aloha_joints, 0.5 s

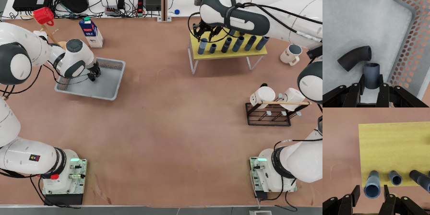R joints 29 23 2 -90 0 113 27, 575 -185 271, 0 -1 -100, 7 -100 1, 50. L joints -11 26 1 -134 31 172 -140, 547 421 25, 24 5 -97, 95 19 25, 30. Camera -91 18 1046, 36 1 -93, 0 -100 -1
[-0.190, 0.450, 0.024, -2.344, 0.546, 3.002, -2.451, 0.33, 0.502, 0.393, 0.037, -1.576, -0.001, 1.967, 0.477, 0.57]

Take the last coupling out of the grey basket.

[-0.051, 0.155, -0.189, -2.459, 0.277, 2.816, -2.087, 0.00, 0.496, 0.355, 0.043, -1.519, 0.031, 1.893, 0.466, 0.57]
